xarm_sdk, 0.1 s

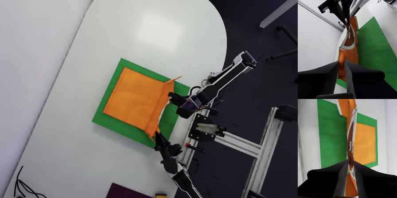R 206 -64 229, 51 13 -85, 86 -7 50, 12. L 213 118 229, 66 -67 -34, -53 -9 -85, 12. Camera 295 61 1222, 3 -9 -100, -93 -36 1
right.set_servo_cartesian([205.9, -64.3, 229.1, 149.5, -8.4, 90.2])
right.set_gripper_position(113)
left.set_servo_cartesian([213.5, 118.5, 228.9, -112.2, -24.1, -125.8])
left.set_gripper_position(114)

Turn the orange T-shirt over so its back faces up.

right.set_servo_cartesian([181.4, -60.4, 202.7, 153.4, -8.9, 89.1])
right.set_gripper_position(0)
left.set_servo_cartesian([187.6, 123.3, 203.1, -114.8, -25.1, -125.7])
left.set_gripper_position(0)
